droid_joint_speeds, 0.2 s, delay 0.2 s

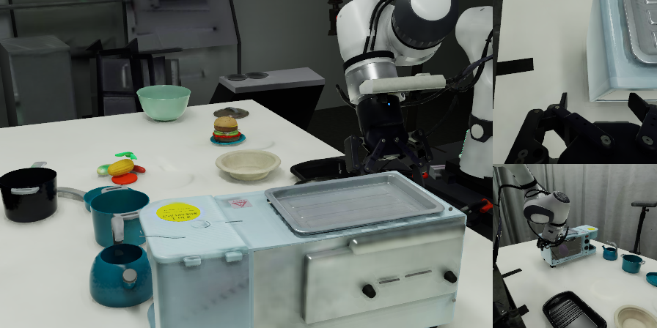R joints 4 9 14 -132 56 147 72, 522 249 157, 11 56 -82, 98 -19 0, 88. Camera 1199 965 578, -45 -82 -36, -88 48 0

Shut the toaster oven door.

[-0.01, 0.00, -0.01, 0.01, -0.01, -0.01, 0.00, 0.00]
